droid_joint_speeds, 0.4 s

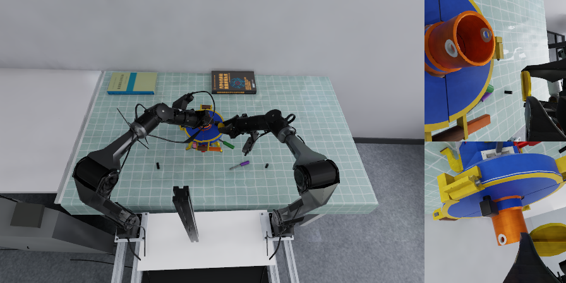R joints 12 90 -61 65 50 101, 332 -72 220, 27 80 -53, -87 44 23, 39. L joints -32 90 -77 -44 43 -7, 327 -7 263, 30 -73 -61, -15 -67 73, 20. Camera -194 -8 968, 52 -2 -85, -1 -100 2

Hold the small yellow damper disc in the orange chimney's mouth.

[0.01, -0.01, 0.01, 0.00, -0.02, 0.01, 1.00, -0.07, 0.12, -0.03, -0.03, -0.12, 0.02, 0.81]
